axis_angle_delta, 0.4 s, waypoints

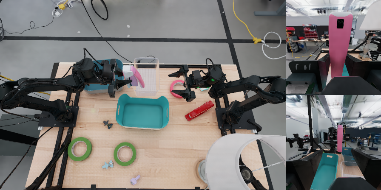R 108 -116 257, -13 98 17, 99 13 1, 79. L 118 84 287, 4 -100 -4, -100 -4 -1, 32. Camera -252 14 922, 41 1 -91, 2 -100 0

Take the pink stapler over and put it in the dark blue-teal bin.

right position: 0.2 -1.9 -0.4; rotation: -0.87 -0.07 0.48 0.5; gripper: 7.9
left position: 2.1 3.8 -0.1; rotation: 0.99 0.07 0.10 13.1; gripper: 0.0
